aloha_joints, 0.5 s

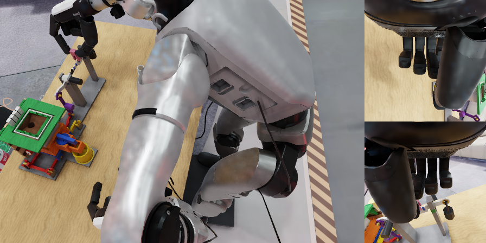R joints -55 -38 8 -40 -69 50 60, 325 -103 339, 7 47 -88, 99 -11 2, 14, tips 5 98 210, -9 157 198, -14 79 131, -32 79 122, -51 87 115. L joints -21 87 -80 -10 -61 -64 40, 139 200 279, 56 -83 -7, -71 -52 48, 60, tips -52 -76 189, -71 -190 183, -50 -79 119, -66 -78 108, -83 -83 96. Camera -54 359 879, 8 -48 -87, -99 -17 0
[-0.360, 1.525, -1.400, -0.170, -1.058, -1.123, 0.693, 0.57, -0.052, -0.076, 0.189, -0.071, -0.190, 0.183, -0.050, -0.079, 0.119, -0.066, -0.078, 0.108, -0.083, -0.083, 0.096, -0.958, -0.668, 0.133, -0.695, -1.205, 0.876, 1.039, 0.13, 0.005, 0.098, 0.210, -0.009, 0.157, 0.198, -0.014, 0.079, 0.131, -0.032, 0.079, 0.122, -0.051, 0.087, 0.115]

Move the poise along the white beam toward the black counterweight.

[-0.360, 1.525, -1.400, -0.170, -1.058, -1.123, 0.693, 0.59, -0.052, -0.076, 0.189, -0.071, -0.190, 0.183, -0.050, -0.079, 0.119, -0.066, -0.078, 0.108, -0.083, -0.083, 0.096, -0.902, -0.637, 0.128, -0.676, -1.166, 0.837, 0.932, 0.00, 0.005, 0.098, 0.210, -0.009, 0.157, 0.198, -0.014, 0.079, 0.131, -0.032, 0.079, 0.122, -0.051, 0.087, 0.115]
